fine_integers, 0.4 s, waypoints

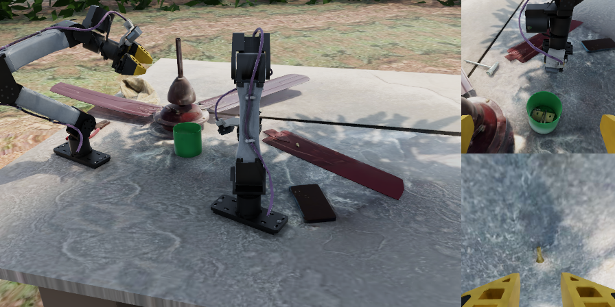R 270 -157 39, -1 0 -100, 94 34 -1, 26. L 171 154 289, 45 -79 -42, -87 -49 1, 93. Camera -837 -781 711, 74 47 -48, 53 -85 -1
26998,-15721,3931,-17972,-25710,94,2620,17149,15408,28899,19551,-11371,12523,9268

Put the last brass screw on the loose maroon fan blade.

26952,-15733,1329,-17980,-25675,155,2730,17147,15401,28887,19555,-11374,12499,9300
